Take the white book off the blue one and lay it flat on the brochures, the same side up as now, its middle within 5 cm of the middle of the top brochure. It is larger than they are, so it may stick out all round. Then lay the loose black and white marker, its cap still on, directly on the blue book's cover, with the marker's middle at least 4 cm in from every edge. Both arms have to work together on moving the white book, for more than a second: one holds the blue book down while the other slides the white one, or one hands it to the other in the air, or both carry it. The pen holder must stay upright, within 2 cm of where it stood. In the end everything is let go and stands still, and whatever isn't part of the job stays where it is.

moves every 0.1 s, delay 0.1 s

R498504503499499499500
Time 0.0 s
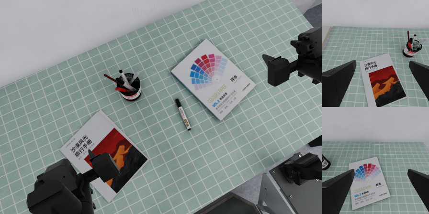C573 R578642335464561570589500546087 L446647262463565566587501549086

R494515511496498497500
R489531522492495495500
R486546531489492494500
R484560536486491493500
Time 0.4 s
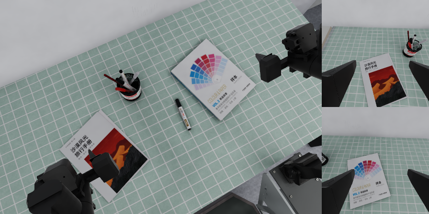C573 R575651341464568564587500549086 L446647262463565566587501549086

R485571537484490494500
R488580535483489495500
R493583530482489497500
R497582523483490498500
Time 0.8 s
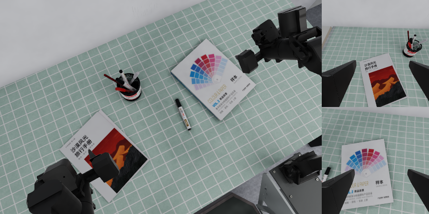C573 R570681355462583541579506560086 L446647262463565566587501549086

R499575516484491500500
R501564510487492501500
R502549505490494501500
R501530502495497501500
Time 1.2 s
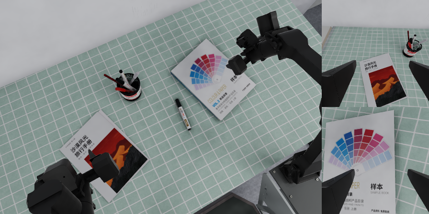C573 R571712360459590516571521567086 L446647262463565566587501549086

R500511501
R500502501
hold
hold
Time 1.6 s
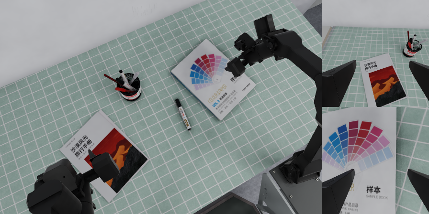C573 R571715361458590514571522567086 L446647262463565566587501549086

hold
L502501505500501500500
L507505518499504498500
L515511537498508497500
L525519554497513496500
L538527566496516494500
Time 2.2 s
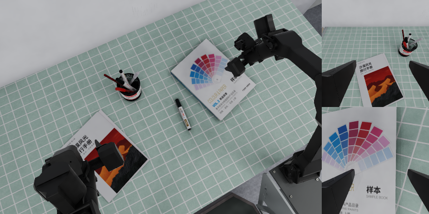C573 R571715361458590514571522567086 L451652275472568567592500539086

L552536574495519493500
L568545577494520493500
L582554574493521494500
L595561566493522494500
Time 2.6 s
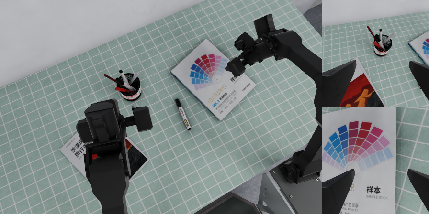C573 R571715361458590515571522567086 L477670305497576565599493513086

L603567553492522495500
L605571539492520495500
L602570524492518496500
L594564511493516497500
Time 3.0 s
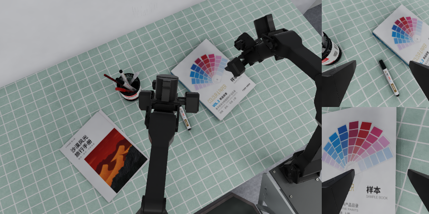C573 R571715361458590515571522567086 L514695320517581555598487489086

L578555502495514498500
L558542498496510499500
L534526497497506499500
L513509499
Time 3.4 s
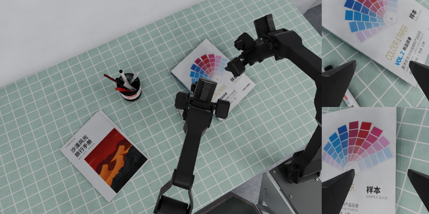C573 R571715361458590515571522567086 L542716320528585545595483473086

hold
hold
hold
hold
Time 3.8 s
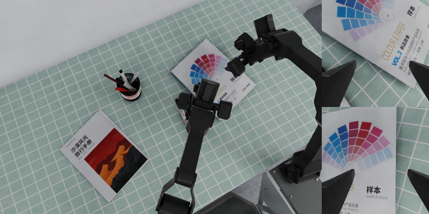C573 R571715361458590515571522567086 L543717320529585544594482472086

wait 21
R500506498 L501505499
R499511497 L504509498
R498514496499499500500 L505511498
R498509498 L503507499
R499510499 L501509500
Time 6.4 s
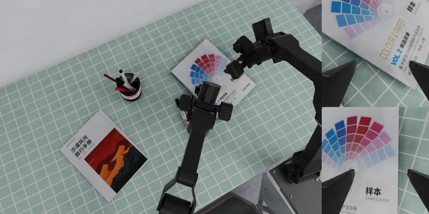C573 R571719359458590514570523567086 L545721319529585544594482472086

R499512499 L501512501
R500510499 L500510501
R499506499 L501506501
R498504499 L501503502
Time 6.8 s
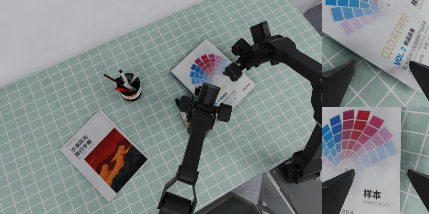C573 R570722359458590514570523567086 L545724320529585544594482472086

R498503498 L502502502
R497501498 L503501502
R497500497 L503499503
R497500497 L503499503
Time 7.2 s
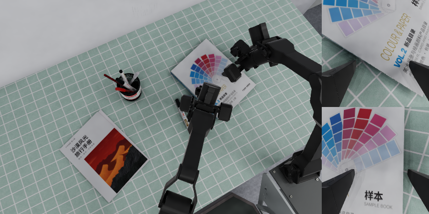C573 R569723358458590513570523568086 L546725321529585544594482472086

R497499498 L503499503
R497500497 L503499504
R495500496499500501500 L505498503501501500500
R493500494498499502500 L507495503501502499500
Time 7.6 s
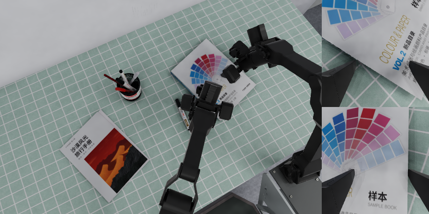C573 R568723357458590514570523568086 L547725321529585544594482472086

R490500491497498502500 L509494503502502498500
R489500490497498503500 L510493503502502497500
R488500490498497504500 L510492503503504498500
R488500490497497504500 L512491503504505498500
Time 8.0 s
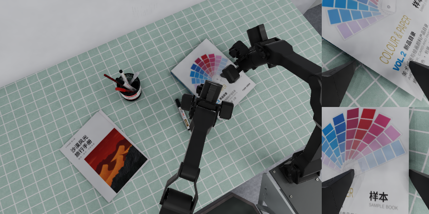C573 R568723357458589514571523567088 L547725322528586543595482473086

R489496491498497503500 L510489502504505499500
R489493492498497503500 L509487502505505500500
R489489491498497502500 L510481502504504499500
R489484492498497502500 L509478501503503498500
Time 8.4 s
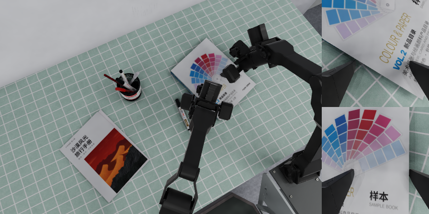C573 R568721357457589514570523567088 L546725322528586543594484470086

R490483492498497503500 L510473501504503498500
R491484492498498503500 L510473501504503498500
R490488492498498502500 L510477501503503498500
R490490493498497502500 L510480501503503498500
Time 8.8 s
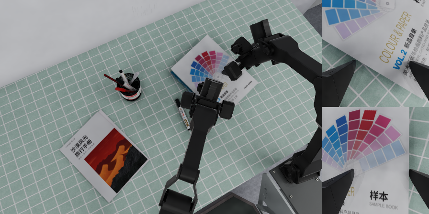C573 R568715357457589514570524567088 L546719321528586543594485470086

R491495493498497502500 L511484502503503498500
R491498492499497502500 L510487502504502498500
R490500492498497502500 L510489502503502498500
R490499492498497502500 L511490502503503498500
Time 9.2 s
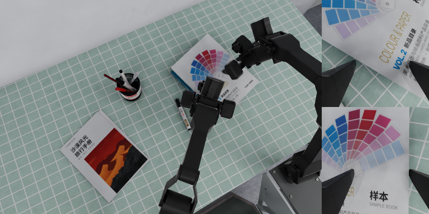C573 R568714357457589514570523567088 L546718322528586543594485470086

R490499493498498502500 L510489502503503498500
R490500492498498503500 L510490501503503498500
R490499492498497503500 L511490501503503498500
R491499492498497502500 L511490501503503498500
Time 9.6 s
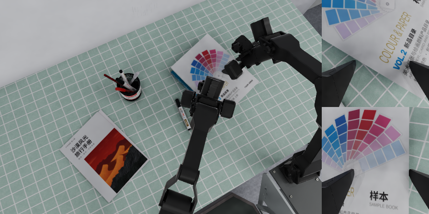C573 R568714358457589514571523567088 L546718322528586543594485470086

R490498492498497502500 L511490502504503497500
R490499492498498502500 L511490502504503497500
R490499492498497502500 L510490501503502498500
R490499492498497503500 L510489501503502498500
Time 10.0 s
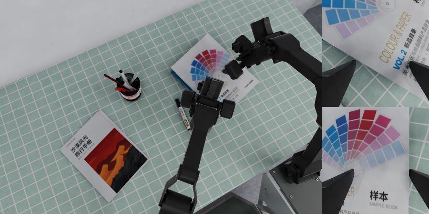C573 R568714357457589514571523567088 L546718322528586543594484469086

R490499493498497503500 L510489502503503498500
R490500492498497502500 L510490501503503498500
R490499492499497502500 L510489502503502498500
R490499492498498502500 L511490501503503498500
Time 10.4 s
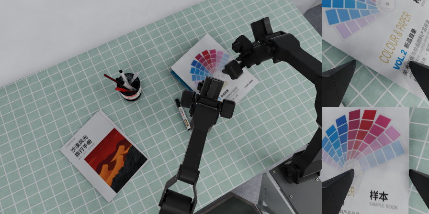C573 R568714357457589514570524567088 L546718322528586543594485470086

R491499492498498502500 L511488502504503498500
R491499492498497502500 L510490502503503498500
R490500492498497502500 L511490501503503498500
R490499493498497503500 L510489502503502498500
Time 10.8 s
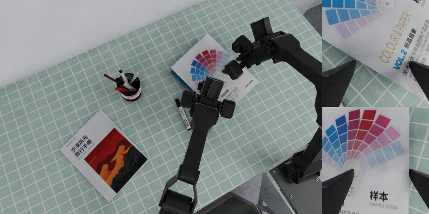C573 R568714357457589514570523567088 L546718322528586543594485469086

R490499492498497503500 L510489502503502498500
R490499492498498502500 L511489502503503497500
R490500492498497502500 L511490501503503497500
R490499492498497502500 L511490501504503498500
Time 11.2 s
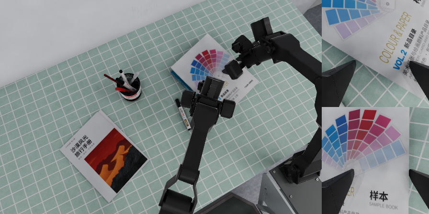C573 R568714357457589514570524567088 L546718322528586543594484470086

R490499492498497502500 L510490501504503498500
R491499492498498502500 L511489502503503498500
R491499492499498503500 L511489502503503498500
R491499492499497502500 L511488502503503498500
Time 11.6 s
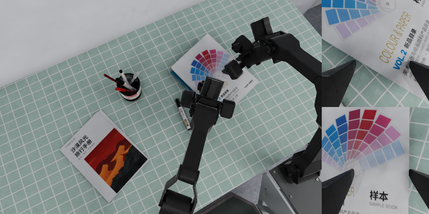C573 R568714357457589514570523567088 L546718322528586543594485469086

R490499492498497502500 L511490501503503498500
R487498487498497503500 L508490496503503498500
R485499482498497504500 L504491491502503498500
R483499478497498504500 L502492489502503499500
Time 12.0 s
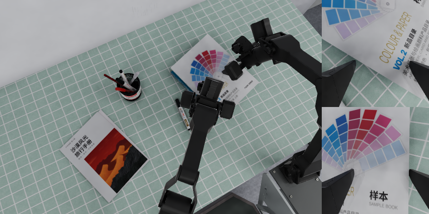C573 R567714356457589514570523567088 L545718320528586542594485469086

R483499479497498503500 L503491489502504499500
R484499479498497503500 L502490489502504499500
R484498478498497504500 L503490490502504498500
R484499478497497504500 L503490490502504498500
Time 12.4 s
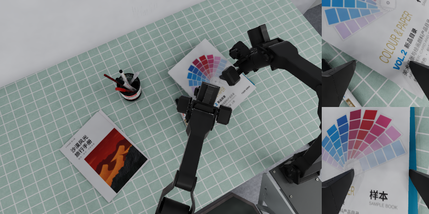C573 R564714351455588514570525567088 L542718315527587540594485469086

R485498481498498503500 L504490492502503498500
R485499481498497503500 L503490493503503498500
R484498481498497504500 L503491492503504499500
R483498479498497504500 L501491491502504499500
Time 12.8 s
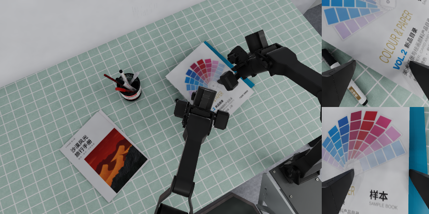C573 R562714346454588514570526567088 L539718311527588539594485468086

R483498479498498504500 L501490491502504498500
R484498479497498503500 L501491491502504498500
R484498479497498503500 L501492491502504498500
R484497479498497504500 L502491491503504499500
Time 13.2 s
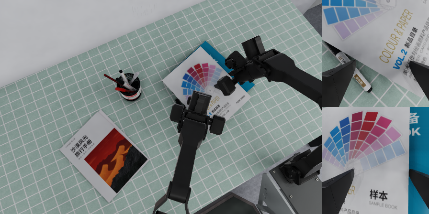C573 R559713341453587514570528566088 L536718306527589537593485467086

R485498481498497503500 L503491493503504499500
R484498482498497503500 L502490494503504498500
R483498481498497504500 L501491494502504498500
R483498479498497504500 L501491492502504498500
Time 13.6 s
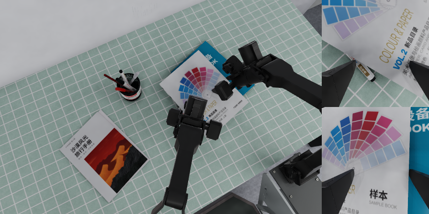C573 R556713336452587513570529566088 L532718302527589536593486466086

R484497480498498503500 L501491492503504498500
R483497480498498503500 L500491492503504498500
R483497480498497504500 L500491493503504499500
R483497480498497504500 L500491493502504499500
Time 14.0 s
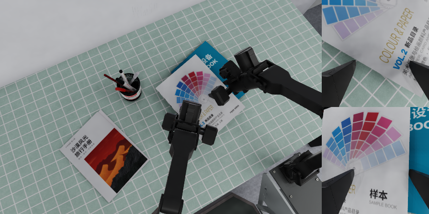C573 R552713332451586513570530565088 L528718297527590534593486465086

R485498482498497503500 L502491495502504498500
R484497483498497503500 L501491495502504498500
R483496482499498504500 L500491495503504498500
R483496480498498504500 L499492494503504498500
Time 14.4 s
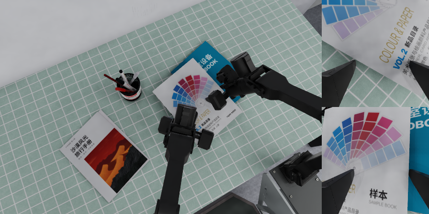C573 R549713327450585514570531564088 L524718293527591532592486463086

R483497480498497503500 L499492494503504498500
R482496481498497503500 L499492494503504498500
R483496481498497504500 L498492494502504499500
R483496480498497504500 L499492494502504498500
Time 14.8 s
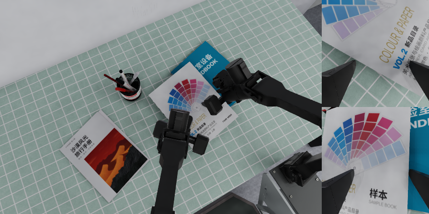C573 R545713323449585514570532564088 L520718289527591531592486462086

R485497483499497503500 L501491497503504498500
R484496483499497503500 L500493496503504498500
R483495482499498504500 L499493496503504498500
R482495482498498504500 L497492496503504498500
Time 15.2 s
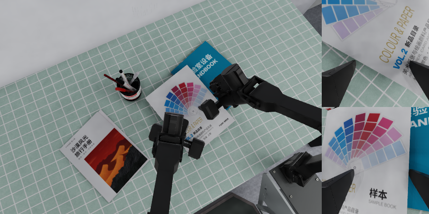C573 R541713319448584514570533563088 L516718285527592530591486461086

R482496482498497504500 L498492495503504498500
R482496482498497503500 L499491495503504498500
R482495481499498503500 L498493495503505499500
R482494481499498504500 L498492496503505498500
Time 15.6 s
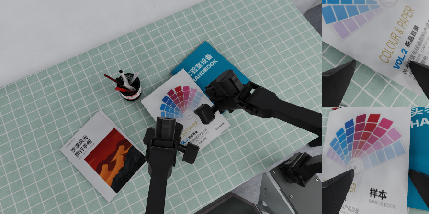C573 R537713315447584515571533562088 L511718281527592529591486460086

R483495483499497504500 L500492497503504498500
R483495484499497504500 L499493497502504498500
R483495484499497503500 L499493497502504498500
R482495482498497504500 L497493496503505498500
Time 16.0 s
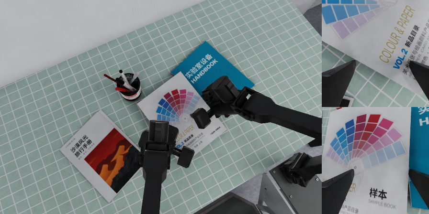C573 R534713312446583516571534562088 L508718279527592528590486459086

R481494483498498504500 L497493496503505498500
R481494482499498504500 L496494496503504498500
R481494482499497504500 L497493496503504498500
R481494482499497504500 L497494496503504498500
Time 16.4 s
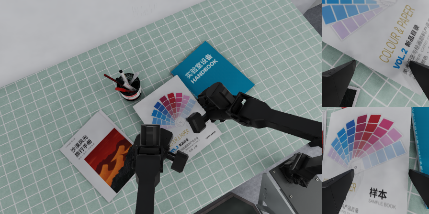C573 R530713307445582516571535561088 L502718275527592527589486457086

R483494485499498503500 L499493499503504498500
R483493485499498503500 L499493499503504498500
R481492485499498504500 L497493498502505498500
R481493483499497504500 L496494496502505498500
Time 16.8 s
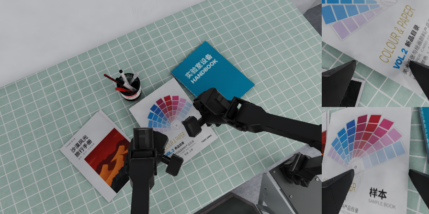C573 R526713305445582517572535560088 L499717273527593526589486456086

R480493483499498504500 L496494497503504498500
R480493483499498504500 L496494497503504498500
R480493484499498504500 L495494497503504498500
R481493484499498505500 L495494497503505498500
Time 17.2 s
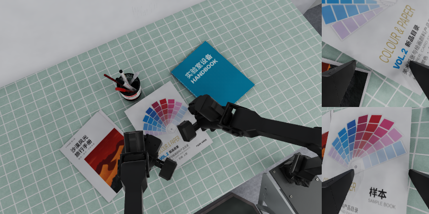C573 R522713301445582518572536559088 L494717270527593525588486454086

R482492485499497505500 L498494499503504498500
R483493485499497504500 L498495499502504498500
R481492484499498503500 L497496497502504498500
R479492483499498504500 L495495498503505498500
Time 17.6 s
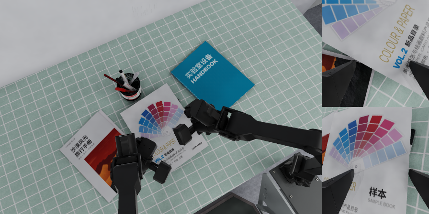C573 R518713298444581518572537559088 L489717267528593524587486453086

R480491484499498504500 L495495498503505498500
R480491484499498505500 L495495498502505498500
R479491483499498505500 L495495498502504498500
R479492483499498504500 L495495498503504499500
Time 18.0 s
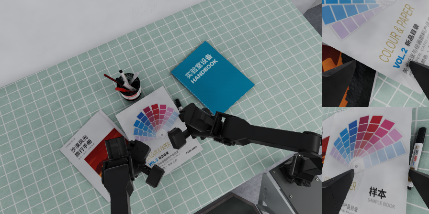C573 R513713295443580519573537558088 L484717265528593523586486450086

R482491486499498504500 L498496499503504498500
R482491485499498504500 L498495499503504498500
R481491485499498504500 L496496498502504498500
R479491484499498505500 L494496498502505498500
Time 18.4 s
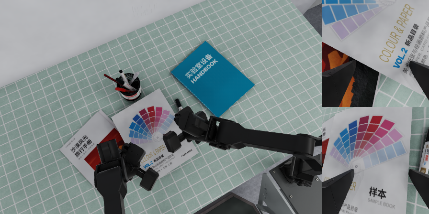C573 R509713292443580520573538557088 L479717262528593523585487449086

R479491484499498505500 L494496499502505498500
R479490485499499504500 L494496499502504498500
R479489484499498504500 L494497498502504498500
R480490484499498505500 L495497498502504498500
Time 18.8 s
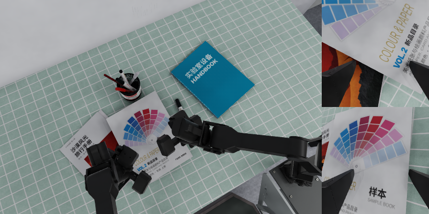C573 R504713289443579521574538555088 L474717260528593522584487447086

R482490485499498505500 L497497500503504498500
R482491486499499504500 L497497500503504498500
R480490486499499504500 L495497499502505498500
R479490485499499505500 L494497499502505498500
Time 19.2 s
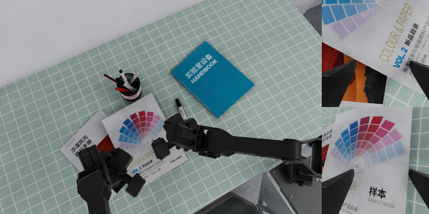C573 R500712287443579523575539554088 L468717258529593522582487445086

R479490484499498505500 L494497499502504498500
R479491485499498504500 L494497499502504498500
R479490485499499505500 L493497499502504498500
R479489484499499505500 L494497499502504498500
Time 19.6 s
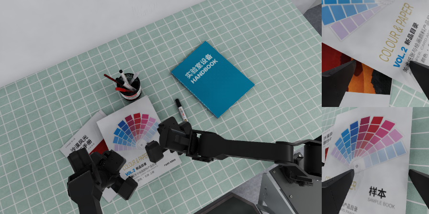C573 R495713284442578524575539553088 L462717256529593521581488442086

R482490485499498504500 L497497500502504497500
R481489486499498504500 L496498501502504497500
R481490486499499504500 L495498501502504498500
R479490486499499505500 L494498500502504498500
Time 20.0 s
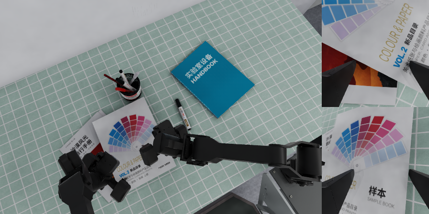C573 R491712282442578525575540552088 L458717255530593521579488440086

R480489486499499505500 L494497500502504498500
R479489485499499505500 L494498500501504498500
R479489485499500505500 L493498500501504498500
R479490486499499504500 L494499500502504498500
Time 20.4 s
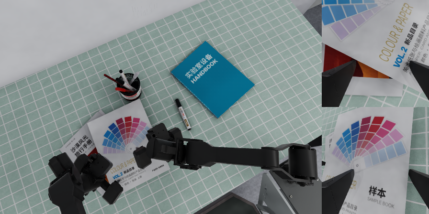C573 R485713280442577527576541550088 L451717253530593520578488438086

R482489487499499504500 L497499500502504497500
R483490487499499504500 L497499501502504497500
R481491487499499505500 L495500501501504498500
R479491487499499505500 L493500501501504498500
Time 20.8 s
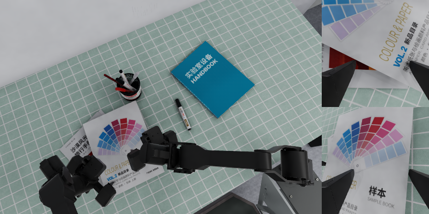C573 R481713278442576528577541549088 L447717252531593519576488436086

R479491486499499505500 L494501501501504497500
R480490487499500505500 L494500501502504497500
R480490486499500504500 L494500501502504498500
R480490486499499504500 L494500501501504498500
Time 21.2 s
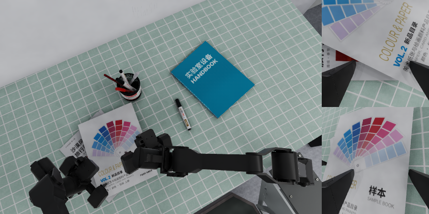C573 R476713276441576529577541548088 L441718251531593519574488434086

R482491487499499504500 L497500502501504497500
R483492488499499505500 L497502502501504497500
R481492488499500505500 L495503502502504498500
R481493487499500504500 L494503502502504498500
